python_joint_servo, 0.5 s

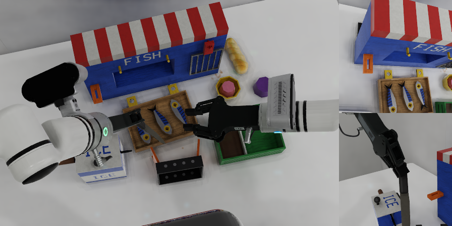R joints 26 88 46 68 -29 44 -106, 363 -26 186, 26 90 -35, 94 -32 -10, 26. L joints -56 -62 -46 -112 105 -56 -78, 369 87 233, 32 -39 -86, 4 -90 43, 10. Camera 99 70 1032, 32 -6 -95, -19 -98 0
right.servo_j([0.455, 1.529, 0.806, 1.182, -0.508, 0.766, -1.848])
right.gripper.move(0.026)
left.servo_j([-0.978, -1.077, -0.807, -1.947, 1.836, -0.980, -1.362])
left.gripper.move(0.010)

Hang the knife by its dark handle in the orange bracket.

right.servo_j([0.564, 1.443, 0.729, 1.277, -0.570, 0.584, -1.735])
left.servo_j([-1.322, -1.165, -0.669, -1.635, 1.957, -1.251, -1.327])
left.gripper.move(0.000)
